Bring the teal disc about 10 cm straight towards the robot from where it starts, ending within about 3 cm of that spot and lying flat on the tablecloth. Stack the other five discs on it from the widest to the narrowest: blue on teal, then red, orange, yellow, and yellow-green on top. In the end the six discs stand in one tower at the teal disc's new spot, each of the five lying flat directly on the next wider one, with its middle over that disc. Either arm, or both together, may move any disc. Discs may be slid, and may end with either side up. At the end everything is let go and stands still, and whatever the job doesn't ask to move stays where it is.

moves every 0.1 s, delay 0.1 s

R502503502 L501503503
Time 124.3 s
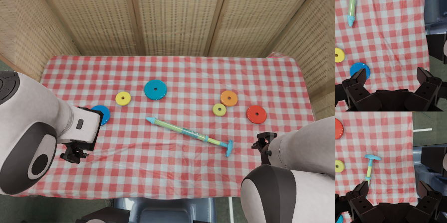C569 R559637264502600500489500401085e544555146 L437638281502600501486501401085e419554164

R504505505 L502505506500502500500
R514517516500497500500 L508517519500507500500
R523526526500495500500 L514525532500511500500
R533534538500494500500 L519533546499515500500
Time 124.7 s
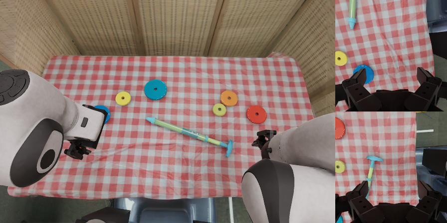C569 R564644269501600500493501400085e545552155 L440645287502600501476502403085e420551174

R537533544500492500500 L521533553499517501500
R538533546500492500500 L522532556500518501500
R538533546499492500500 L522532556500518500500
R538533546500492500500 L521533555499518500500
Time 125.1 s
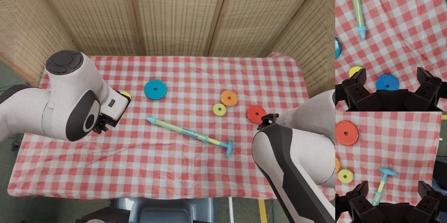C569 R578656285501600500503500400085e550547178 L448657307501600500453501412085e424547200

R538533546500492501500 L521533555499518500500
R538533545500492501500 L523533555500518500500
R537533545499493501500 L523532555500518500500
R537533547500493500500 L522532555500518500500
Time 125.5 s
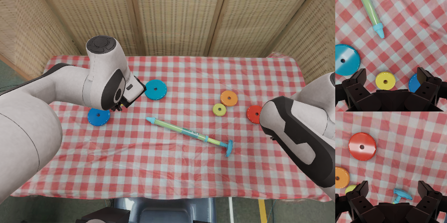C569 R596673306501600500516500401085e558552209 L458673333501600500428501431085e433555231

R537534546500492501500 L523533556499518500500
R537534545500492501500 L523534556499517500500
R537533545500492501500 L522533556499518500500
R531530540500494501500 L522532555500518500500
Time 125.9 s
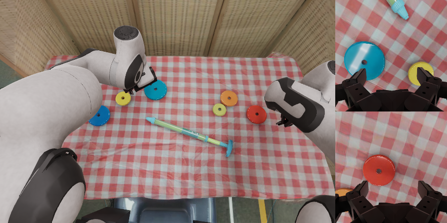C569 R611686322501600500527500404085e564563229 L467686353501600500413500450085e439568251

R525528533499495501500 L522532554500517501500
R513517519499497501500 L518531547500515501500
R506508510 L516529540499513500500
R501500502 L508517523499507500500
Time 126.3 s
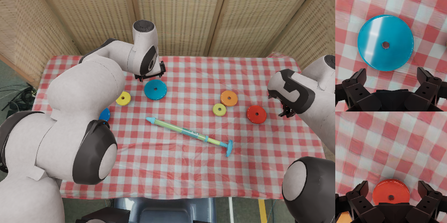C569 R620696334500600500532500405085e570576241 L477702375500600500403500475085e443590268

L504507512499503500500
L501500502
hold
L499502500
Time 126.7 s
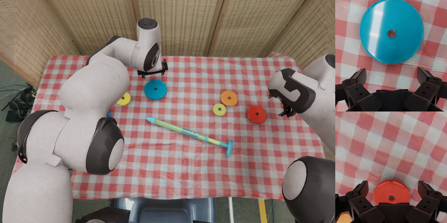C569 R620696334500600500532500405085e571577241 L478703378500600500402500478085e444597271

hold
hold
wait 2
R500505500500499500481 L501502500
R500509501500499500481 L501502500
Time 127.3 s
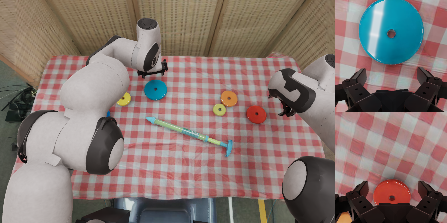C569 R620696334500600499533500406081e571578242 L478703378500600500402500478085e444598272

R500522502500500500485 L501506500
R500530504501500499494 L500509501
R500529503 L500515501
R500522502 L501518501
